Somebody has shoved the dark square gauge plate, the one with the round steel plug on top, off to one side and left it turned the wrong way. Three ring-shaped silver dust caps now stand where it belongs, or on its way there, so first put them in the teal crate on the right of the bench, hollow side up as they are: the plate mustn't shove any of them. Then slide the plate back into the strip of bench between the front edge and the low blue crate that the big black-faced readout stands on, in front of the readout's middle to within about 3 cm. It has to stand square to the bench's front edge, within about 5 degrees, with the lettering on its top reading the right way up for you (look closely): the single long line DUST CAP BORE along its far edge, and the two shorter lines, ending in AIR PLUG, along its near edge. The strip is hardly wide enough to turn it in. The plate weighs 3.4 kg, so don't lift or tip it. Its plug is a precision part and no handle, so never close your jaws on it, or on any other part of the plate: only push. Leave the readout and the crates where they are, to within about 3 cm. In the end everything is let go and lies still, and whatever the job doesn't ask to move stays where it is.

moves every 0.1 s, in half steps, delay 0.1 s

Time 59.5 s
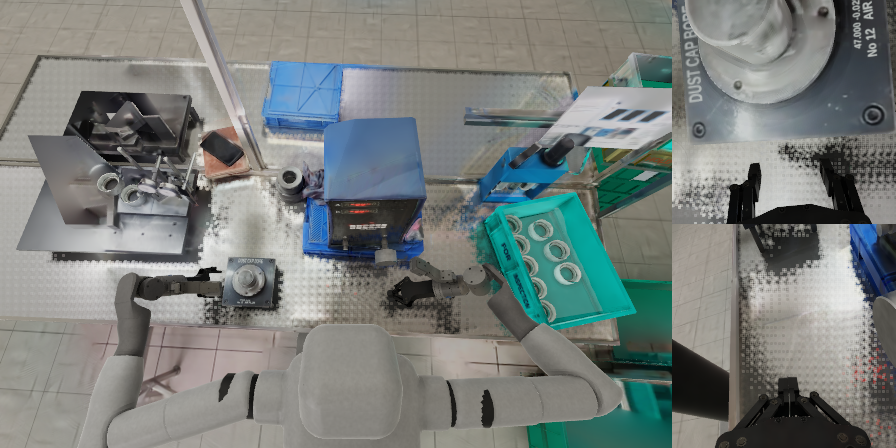C569 R543762295414550497513529595000e633700232 L401777308543587524496528404064e380704213

R601490506501504494500 L509492485492500497507
R579492502 L509492491494502497506
R561494504 L509492493
R530498501 L504496496
R510500501 Le498492502
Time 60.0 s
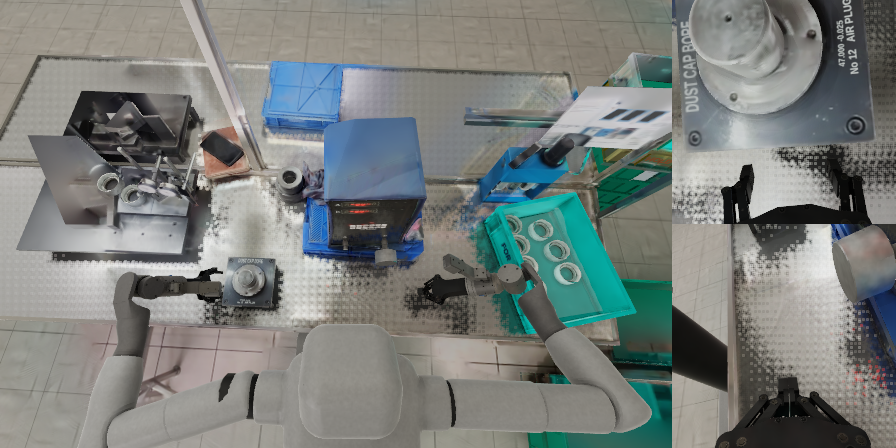C569 R560759297415553499516528595000e634689228 L403775305545587519496524403072e380704213

Le498492504
hold
hold
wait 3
L502500520498500496500
L504498538495502494500
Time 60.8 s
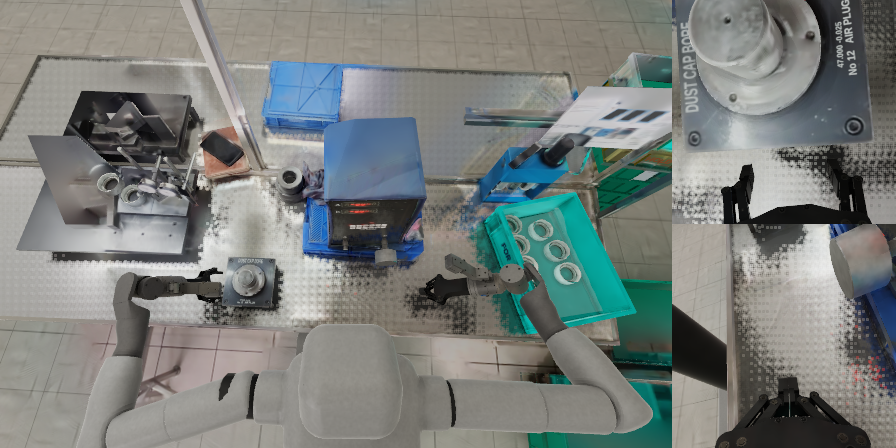C569 R560759296415553498516528595000e634689228 L403775306546587519497523403072e379702214

L515498529497504492500
L527500509499502492500
L540502498499502492500
L550500495499502490500
L567498491499504488500
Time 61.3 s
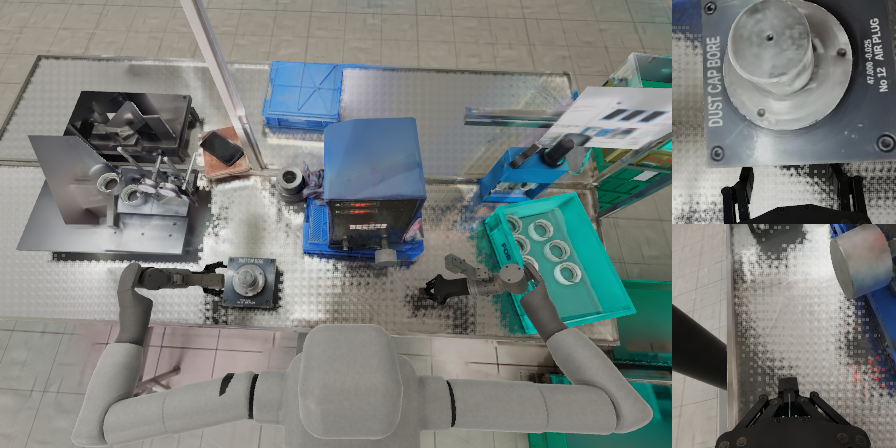C569 R560759296415553498516528595000e634689228 L409775310551584518497522403072e378701219

L581498490499504488500
L583498490499506488500
L579496490499506488500
L579498488497506488500
L579498488497504488500
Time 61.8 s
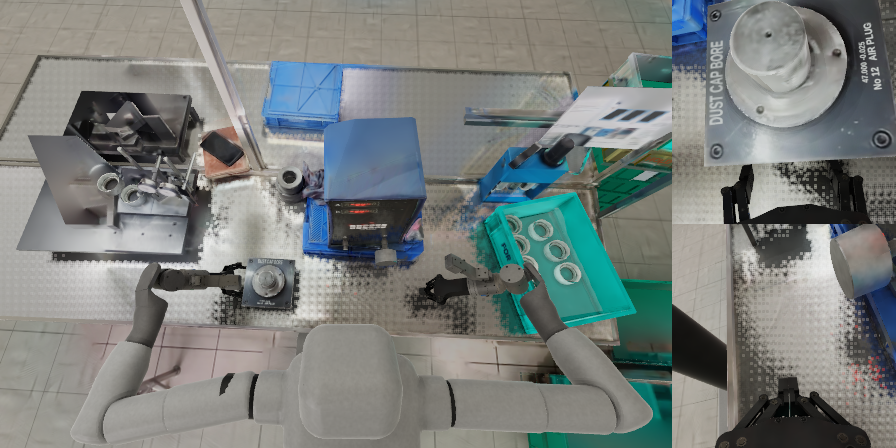C569 R560759296415553498516528595000e634689228 L426775309559579516497522403073e378700221

L581498488499504488500
L581498488499506488500
L581498486499506488500
L579498486497504488500e498502518
L579498486497504488500
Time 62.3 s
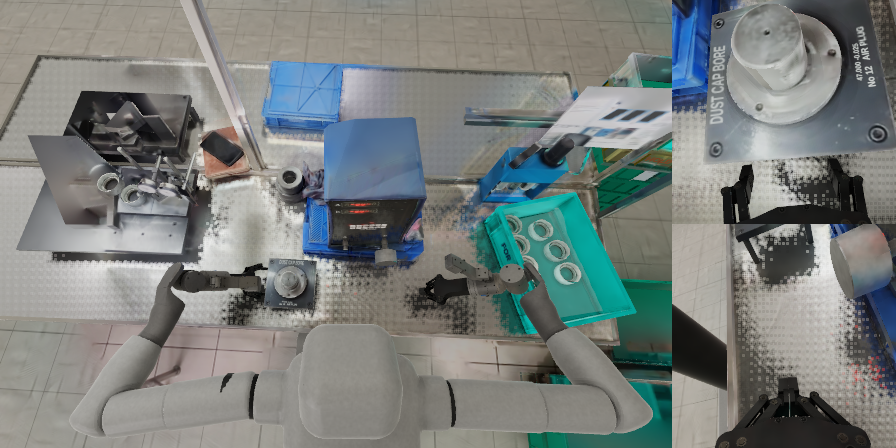C569 R560759296415553498516528595000e634689228 L444775308565574515497522402073e377699225

L579496488499506488500
L579494488497506490500
L577496487497504490500
L577496487497504490500
L577498485495504490500
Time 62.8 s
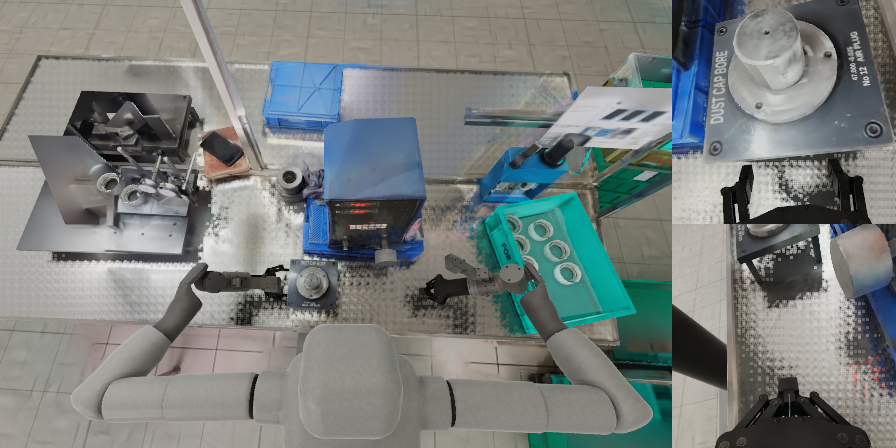C569 R560759296415553498516528595000e634689228 L461775307571569513497521402073e377696234

L577498485495506492500
L577498483495506494500
L577498483495504494500
L575498483495504494500
L575498483495504494500
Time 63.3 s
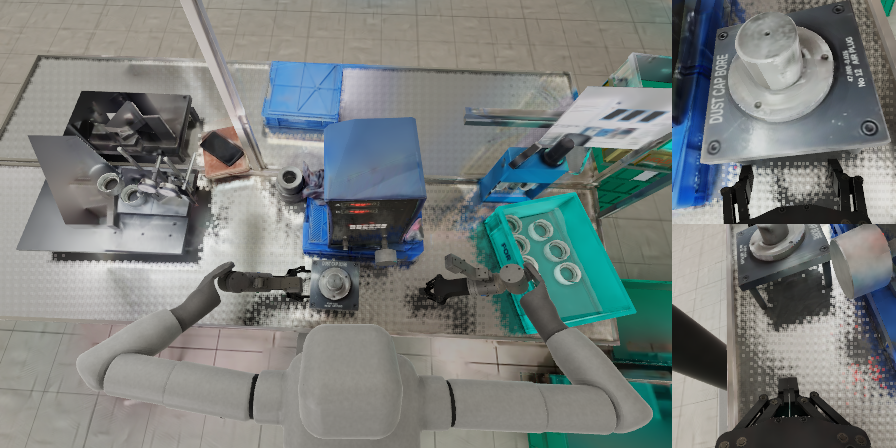C569 R560759296415553498516528595000e634689228 L479775305575566510497518402073e379691249

L575498485495504494500e525472576
L577496485496504496500e532474577
L573496485
L569496485498504496500
L567496485498504496500
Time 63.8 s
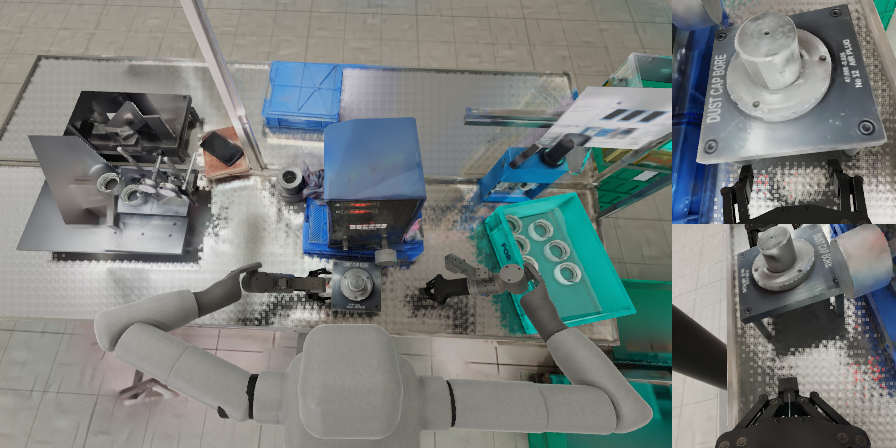C569 R560759296415553498516528595000e634689228 L496775304576564508497516401073e385687264

L533494489
L499494490496504498500
L466486499
L448476507496498500500
L453470509
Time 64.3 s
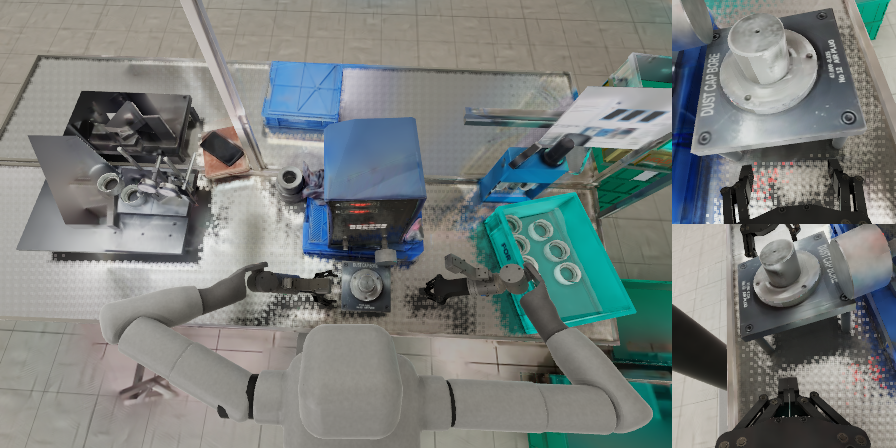C569 R560759296415553498516528595000e634689228 L494772302577564504495512401073e385687265

L463470508500500500500
L480482504
L492494505
hold
hold
